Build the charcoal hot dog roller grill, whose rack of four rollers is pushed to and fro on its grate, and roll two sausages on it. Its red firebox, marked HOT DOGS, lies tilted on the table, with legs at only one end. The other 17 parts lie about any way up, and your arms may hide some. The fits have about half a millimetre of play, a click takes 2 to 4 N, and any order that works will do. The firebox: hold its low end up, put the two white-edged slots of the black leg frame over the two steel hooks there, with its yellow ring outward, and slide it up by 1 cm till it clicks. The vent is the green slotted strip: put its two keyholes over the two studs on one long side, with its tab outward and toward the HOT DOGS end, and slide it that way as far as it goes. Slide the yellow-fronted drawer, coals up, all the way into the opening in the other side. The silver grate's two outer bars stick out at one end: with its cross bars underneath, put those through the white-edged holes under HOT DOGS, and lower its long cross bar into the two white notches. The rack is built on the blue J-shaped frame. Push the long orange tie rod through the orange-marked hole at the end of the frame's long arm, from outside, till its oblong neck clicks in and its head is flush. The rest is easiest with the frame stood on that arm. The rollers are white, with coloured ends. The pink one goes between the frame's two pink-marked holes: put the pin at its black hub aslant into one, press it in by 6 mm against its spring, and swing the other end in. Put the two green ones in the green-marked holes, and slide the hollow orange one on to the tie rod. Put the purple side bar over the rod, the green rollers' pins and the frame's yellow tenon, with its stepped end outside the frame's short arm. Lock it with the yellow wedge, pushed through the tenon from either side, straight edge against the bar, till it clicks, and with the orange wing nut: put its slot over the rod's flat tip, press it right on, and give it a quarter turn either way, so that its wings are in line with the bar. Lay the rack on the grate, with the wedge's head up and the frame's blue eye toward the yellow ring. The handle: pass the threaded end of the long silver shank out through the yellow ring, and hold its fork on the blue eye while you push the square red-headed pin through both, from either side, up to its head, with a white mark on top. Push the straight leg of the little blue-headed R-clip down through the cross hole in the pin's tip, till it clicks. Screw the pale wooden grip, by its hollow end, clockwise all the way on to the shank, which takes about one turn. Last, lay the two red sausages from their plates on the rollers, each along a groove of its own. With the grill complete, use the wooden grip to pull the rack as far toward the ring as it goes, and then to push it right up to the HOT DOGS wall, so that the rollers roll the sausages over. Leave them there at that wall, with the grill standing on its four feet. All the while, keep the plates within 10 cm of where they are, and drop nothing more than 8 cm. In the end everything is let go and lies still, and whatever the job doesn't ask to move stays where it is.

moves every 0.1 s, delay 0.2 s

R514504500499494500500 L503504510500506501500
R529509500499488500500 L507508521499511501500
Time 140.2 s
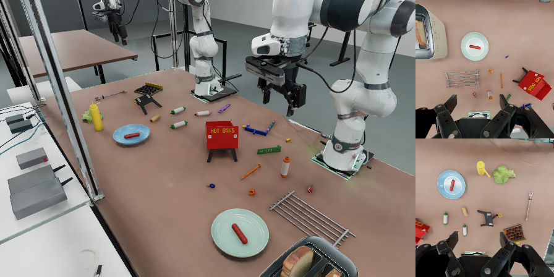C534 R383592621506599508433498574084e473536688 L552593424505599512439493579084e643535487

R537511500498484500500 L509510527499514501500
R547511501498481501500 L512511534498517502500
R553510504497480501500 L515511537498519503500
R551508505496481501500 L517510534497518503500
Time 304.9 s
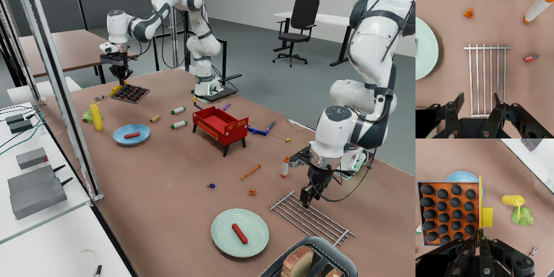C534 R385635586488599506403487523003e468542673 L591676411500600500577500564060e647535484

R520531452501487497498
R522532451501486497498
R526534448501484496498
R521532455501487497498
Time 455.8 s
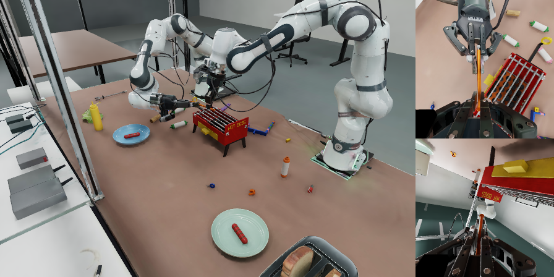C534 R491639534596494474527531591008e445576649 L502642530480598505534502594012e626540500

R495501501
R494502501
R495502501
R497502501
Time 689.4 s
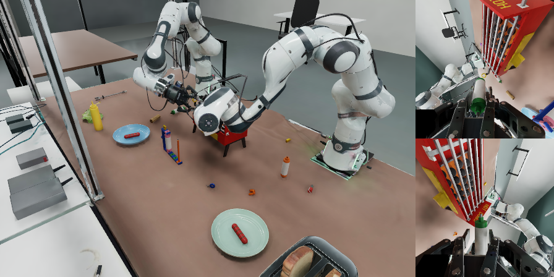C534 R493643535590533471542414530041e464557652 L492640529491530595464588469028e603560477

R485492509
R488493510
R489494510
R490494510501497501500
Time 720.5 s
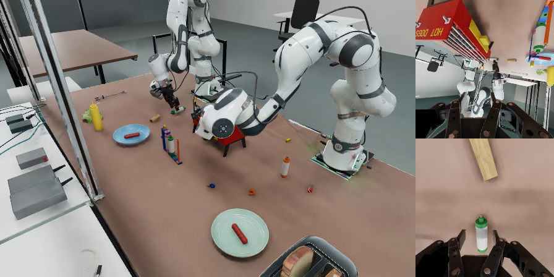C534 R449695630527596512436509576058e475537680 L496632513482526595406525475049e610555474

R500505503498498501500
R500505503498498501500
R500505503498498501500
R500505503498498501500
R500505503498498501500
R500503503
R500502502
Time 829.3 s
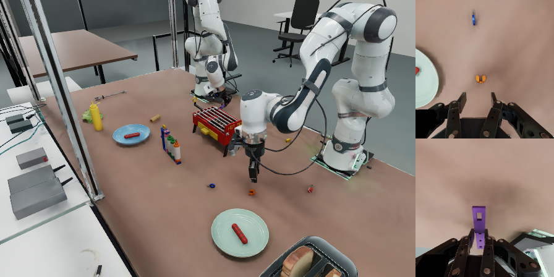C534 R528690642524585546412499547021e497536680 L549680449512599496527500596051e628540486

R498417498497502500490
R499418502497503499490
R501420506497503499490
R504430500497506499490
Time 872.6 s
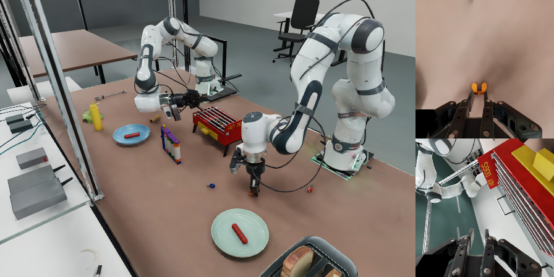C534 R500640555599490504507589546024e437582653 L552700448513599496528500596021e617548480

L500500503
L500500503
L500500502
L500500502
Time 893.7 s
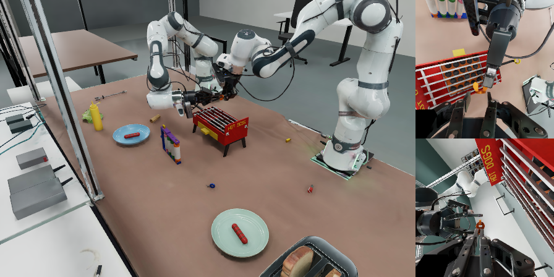C534 R516638557600492505505589545004e442575652 L523640555481591536466459585034e642535507

hold
L500498499
L501496498
L501492497
L503488495
L504482493
L505477491
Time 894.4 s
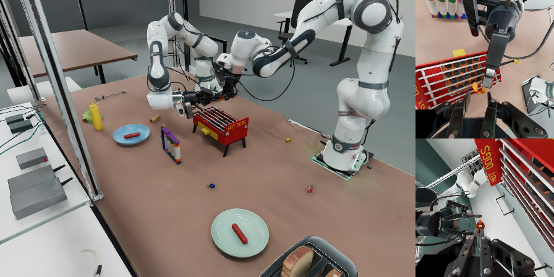C534 R517638556600492505505589546004e442576652 L523639555481591536466459585034e643535507

L505475490
L504474491
L503478493
L501483495
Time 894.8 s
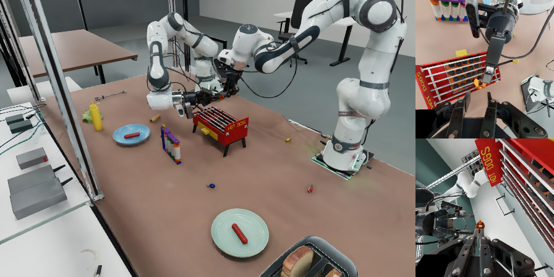C534 R516638556600491505505589545004e442576652 L524634552481591536466460585034e647534507

L499489497
L498494499
L497497500
L497498501
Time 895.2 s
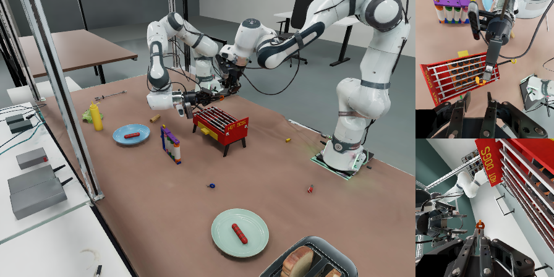C534 R516638556600491505505589545004e442576652 L526629551481591536466460585034e651534507

L497498501
L497498501
L497498501
L497498501
L497498501
L497499502
L497500502
L498501502
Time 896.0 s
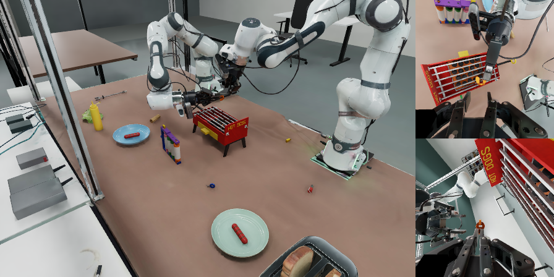C534 R516638556600491505505589545004e442576652 L525628550481591536466460585034e651534507

L498502502
L498502502
L498502502
L498502502
L498502501
L498502501
L498502501
L498502502
L498502502
L499502501
L499502501
L499502501
L499502501
R497504500502499504497 L501500486498501500500
R495508499504497509497 L504498472496502501500
R493512498506496513497 L506496459494502501500
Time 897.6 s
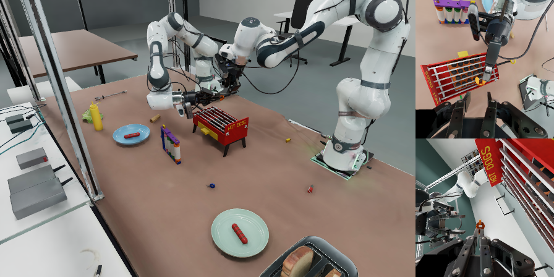C534 R516638556599491505505589546004e442576652 L525628550481591536466460585034e651534507

R494511498505496512497 L507495465495502501500
R494511497505496513497 L511493462494503501500
R493511498506496515497 L515491460494503502500
R491512498507496517497 L519490454493503502500
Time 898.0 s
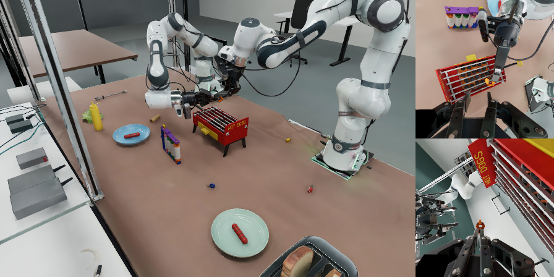C534 R515640555600498508498586551004e443576651 L525629541482593532467464587034e651533506

R492508499505496515497 L518492463495502502500
R491506499505497515497 L521494461494502502500
R489506499505497516497 L524496460493503501500
R487507499506496518497 L527496454493503501500
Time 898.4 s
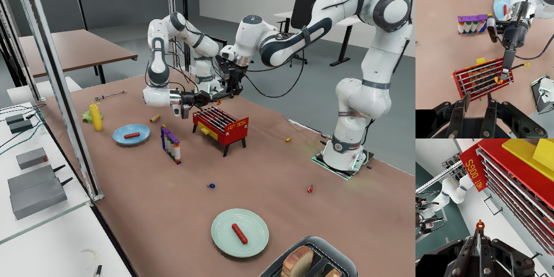C534 R512642554599509511486582556004e445575650 L526626530482594528468468589034e654533505

R489505500504497515497 L524496464494503501500
R489502498504497515497 L526496463495502501500
R488502498505498516497 L528496462494502501500
R485502497506498518497 L531496457493503501500
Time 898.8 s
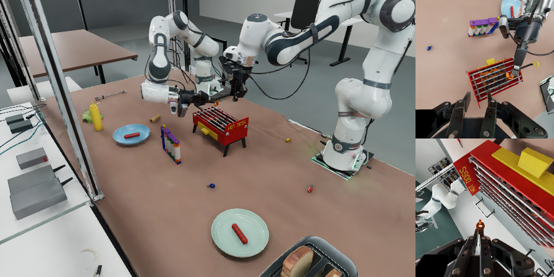C534 R510644553597521515475576560004e448573649 L530625519484596523470473591034e658533505

R488501498504498515497 L527497466495502501500
R488498498504499515497 L529496466495502501500
R486497497504499516497 L531497465494503500500
R484496497505499518497 L534497461494503500500
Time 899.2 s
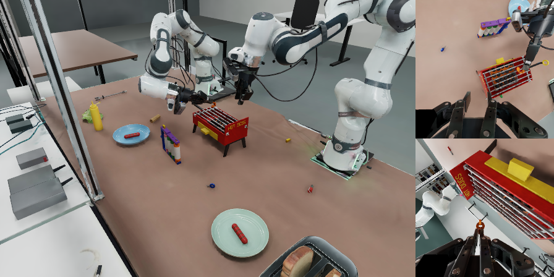C534 R506644551593532517465569563004e451570648 L535624508485597519470477593034e662533505

R487496498503499515497 L529497470495502500500
R486493497503500515497 L531497469495502500500
R485492496504500516497 L534497468495503500500
R482490495504501518497 L537497464495503500500
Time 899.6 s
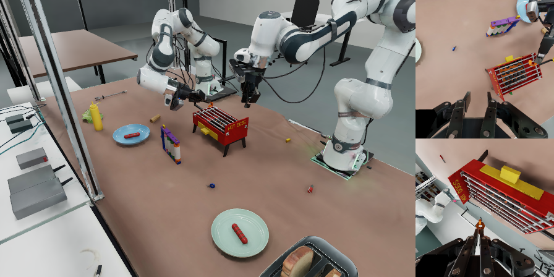C534 R503642550588544519456561566004e454568648 L541623498487598515471482594034e666533506

R486492496503500515497 L532498472496502500500
R486489495502501515497 L534498472496502500500
R485488495503502516497 L537498472495503499500
R482486494503503518497 L540498468495503499500
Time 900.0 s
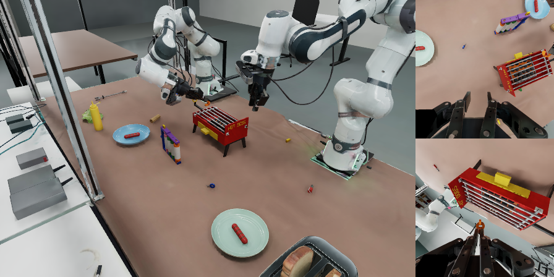C534 R499640548582554520449551569004e458566647 L547622488489599511471486595034e671534507

R485488496502502514497 L533498476496503500500
R485492495502502515497 L535498476497502500500
R483497493502503516497 L539499476496503499500
R481500491502504518497 L544500472496503499500
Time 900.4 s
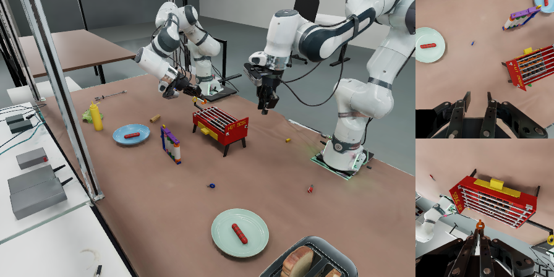C534 R496636545574564519445542572004e461564647 L555621479492599508472490596034e675535508

R485500492501503514497 L536500479497503500500
R484507488500504515497 L538500480497502500500
R481514484499504516497 L540500480497502499500
R479520481499505518497 L543500479496503498500
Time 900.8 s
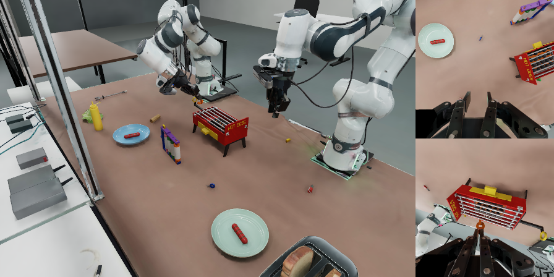C534 R492636543566573519442533575004e464563647 L564620471495600505473494596034e679536509

R477525476499506520497 L545500478497503498500
R476530472498506521497 L546501479497503499500
R479527474498505518497 L539502485498503500500
R478528470497505519497 L535502490498503500500
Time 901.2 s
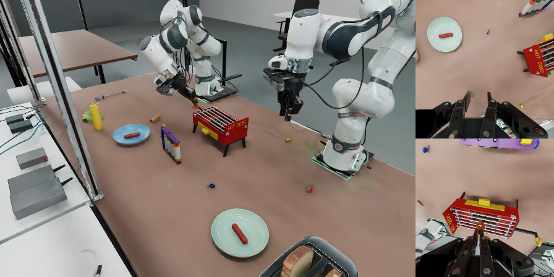C534 R486641539553583516442522578004e466563645 L574620463499600502473497596034e683537511

R475529467496506521497 L532502493498503500500
R479523471496504517497 L525502497498503500500
R479521468495504518497 L517503500498503501500
R476520465494504520497 L512503502499502502500
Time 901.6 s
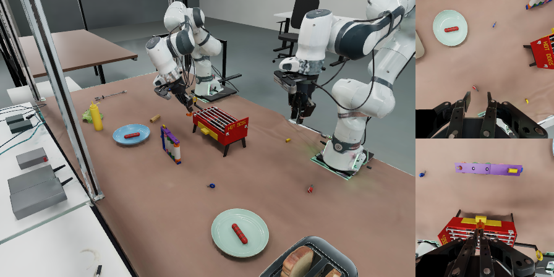C534 R480648532537592512443512581004e470565642 L582620458501600501473499596034e687539513

R474518459492504524497 L509503503499502502500
R475515456491503525497 L508503503499502502500
R480510454489502525497 L508503503499502502500
R482505454489501524497 L508503504499503502500
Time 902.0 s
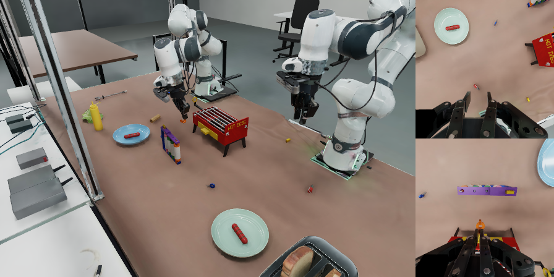C534 R473653524518598506445505583004e474567639 L584620458502600501473499596034e688539514

R485500456489500522497 L508503504499503502500
R488497460489500520497 L507502503499502502500
R491497469492499514497 L505501503
R493501475493499511497 L504501502
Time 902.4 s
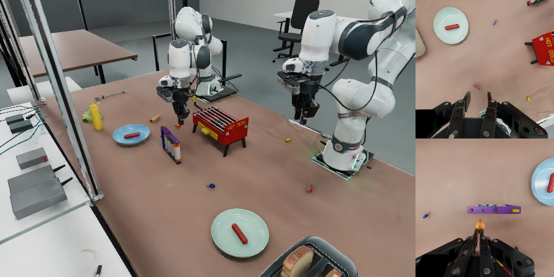C534 R470654513495600496446501584004e480570635 L585620458502600501474499597034e689540514

R492504478494499510497 L503501502
R492509481495499508497 L503501502
R494513485496499506497 L503501502
R495514488497498504497 L503501502
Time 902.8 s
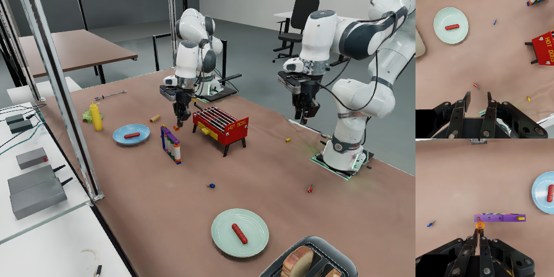C534 R469654507485598490446500584004e483572634 L585620458501600501474499597034e689540514

R495512490498499504497 L503501502
R495511492498499503497 L503501502
R496510493498499503497 L502501502
R496510493498499503497
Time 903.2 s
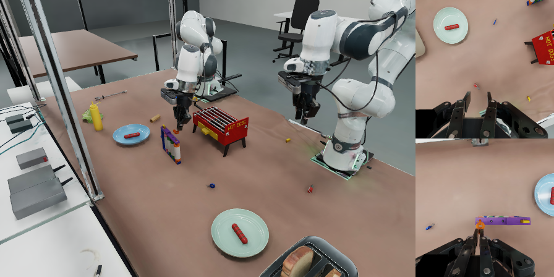C534 R469657505483598489446500584004e484574633 L586620458501600501475499597034e690540515

R496508494498499503497 L499501501
R496506494498499503497 L498501501
R496504495499499503497 L497500501
R496503495499499503497 L497500500
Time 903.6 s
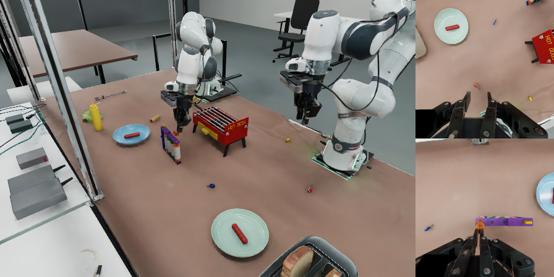C534 R468659505483598488446501584004e484575632 L587620458500600500475500597034e691541516

R496503495499499503497 L497500501
R496502495499499503497 L498500501
R496502495499499503497 L498500501
R496502495499499503497 L498500501
R496502495499499503497 L498500501
R496502495499499503497 L498500501
R497502495499499502497 L498500501
R498502495 L498500501
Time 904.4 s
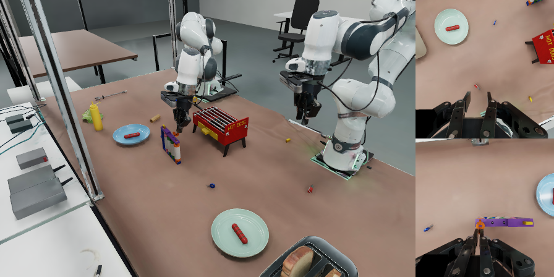C534 R468660505482598488446500584004e484575632 L587620458500600499475501597034e691541516

R499501496 L498500501
R499500497 L498500501
R499500498
R499500498
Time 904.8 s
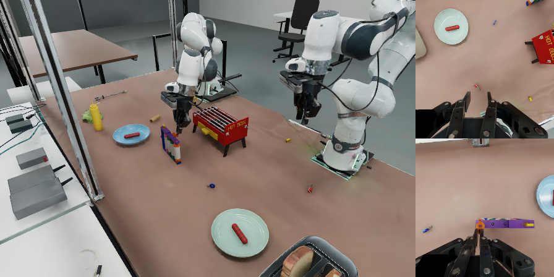C534 R468660504481597488445500584004e484576631 L587620458500600500475500597034e691541516

R499500498
hold
hold
R499500498
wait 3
L499499499
L499498499
L499498499
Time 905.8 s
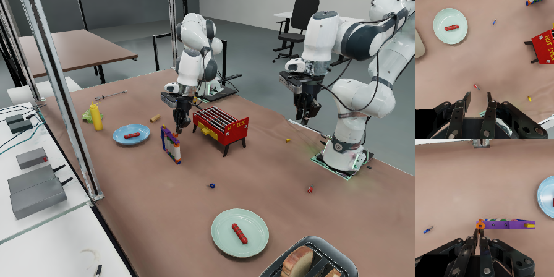C534 R467660504480597487445500584004e484576631 L586621459500600500475500597034e691541516

L499498499
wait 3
R500502501
R500504501500500501497
R500505501
R500507501
R500506501
R500504502
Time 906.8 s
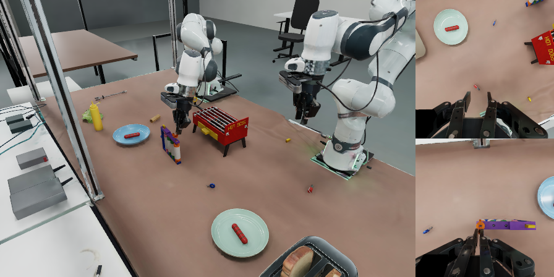C534 R467661503480597487445500583004e484576631 L586620458500600500475500597034e691541516

R500502502
R500500502
R500500502
R500500502
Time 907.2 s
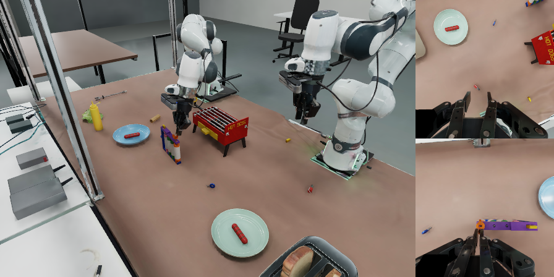C534 R467662503480597487445500583004e485577631 L586620458500600500475500597034e691541516

R500500502
R500500502
R500500502
R500500502
R500500502
R500500502
R500500502
R500500502
R500500502
R500500502
R500499502
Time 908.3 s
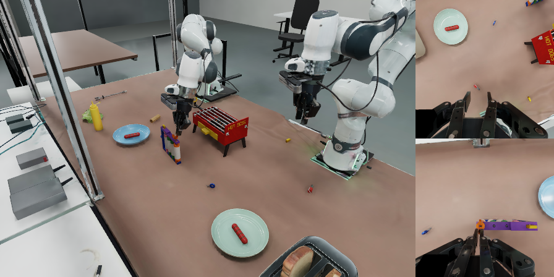C534 R467662503480597487445500584004e485577631 L586620458500600500475500597034e691541516

R500499502
R500498502
R500498502
R500498502
R500498502
R500498502
R500498502
R500498501
hold
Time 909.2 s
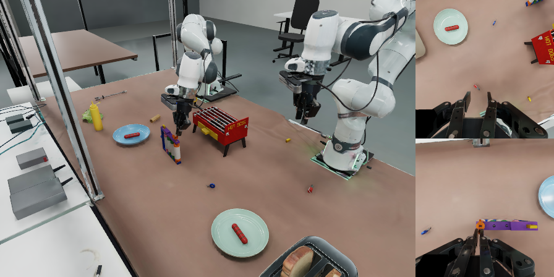C534 R467663503480597487445500584004e485577631 L586620458500600500475500597034e691541516

hold
hold
hold
R500502501499500501497
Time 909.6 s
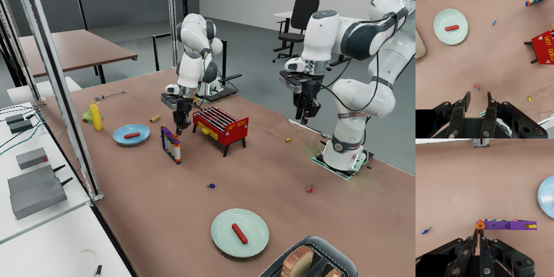C534 R467662504479597487445500584004e485576631 L586620458500600500475500597034e691541516

R500503501
R500503501
hold
hold
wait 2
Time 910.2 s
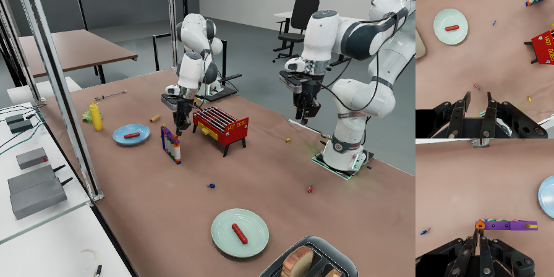C534 R467663504479597486445500584004e485576631 L586620458500600500475500597034e691541516

hold
R501501499
R501503499
R501503499
R500503499
R500502499
R500502499
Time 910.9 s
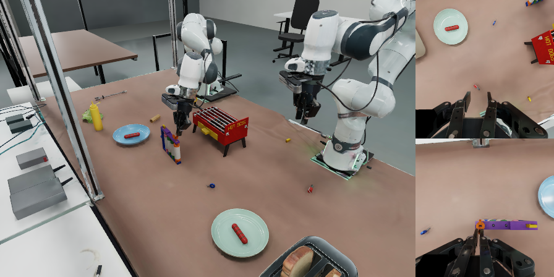C534 R467663504479597486445500584004e485575632 L586620458500600500475500597034e691541516

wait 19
R499502499
R499503498
R499503498
R500502499
hold
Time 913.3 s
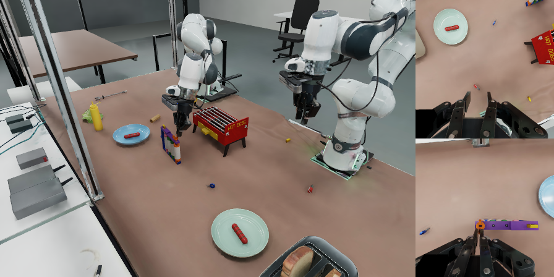C534 R467664504479597486445500584004e485576631 L586620458500600500475500597034e691541516

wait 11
R500501499
R500504499
R500504499
R500504499
R500503499
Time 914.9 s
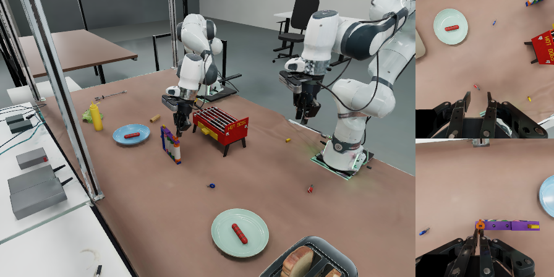C534 R467665504479597486445500584004e485576631 L586620458500600500475500597034e691541516

R500502499
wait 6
R500502500
R500503500
R500502500
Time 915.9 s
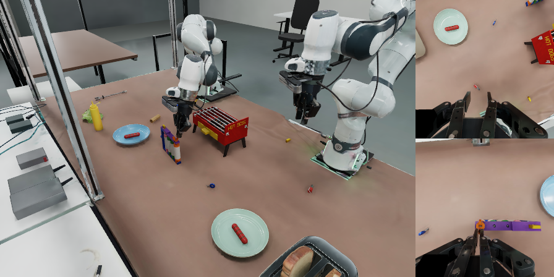C534 R467666504479597486445500584004e485576631 L586620458500600500475500597034e691541516

hold
hold
hold
R500502500
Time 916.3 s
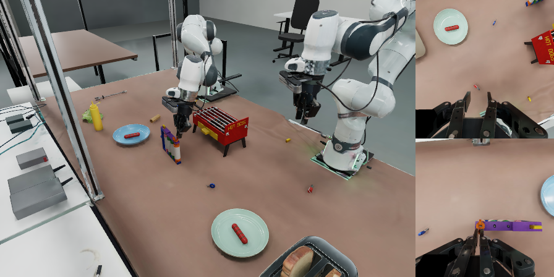C534 R467666503479597486445500584004e485577631 L586620458500600500475500597034e691541516

R500503500
R500504500
R500505500
R500505500
R500505500
R500505500
R500505500
R501505500
R501504500
R501504500
R501504500
R501504500
R501504500
R501504501
R501504501
R501504501
R501504501
R501503500
R500501500
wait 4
R500502500500497500497
R500502501500494500497
R499502501500487500497
R499503502500481500497
R499503504500477499497
R501503508501475498497
R504504512502474497497
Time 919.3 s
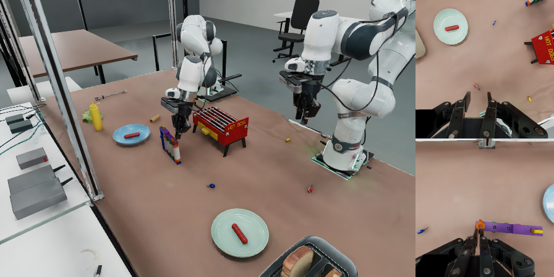C534 R466666502478596483438499578004e484577631 L586620458500600500475500597034e691541516

R507504515502474497497
R509504516502473497497
R511503517502473498497
R511503518503473498497
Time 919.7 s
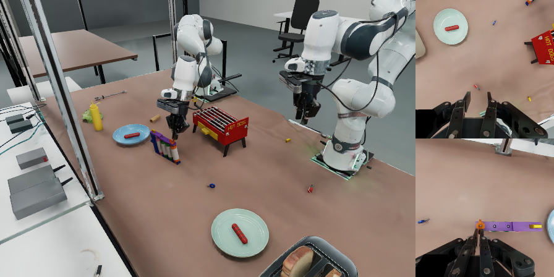C534 R463666500482596478421499562004e480576632 L586620458500600500475500597034e691541516

R511504519503473498497
R510503519503473498497
R510503519503473498497
R510503519503473498497
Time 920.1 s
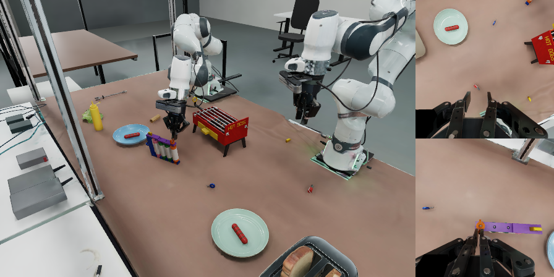C534 R462666500487596474409499541004e476574634 L586620458500600500475500597034e691541516

R509503519503473498497
R509504519503473498497
R508504518503473498497
R508504516502473497497
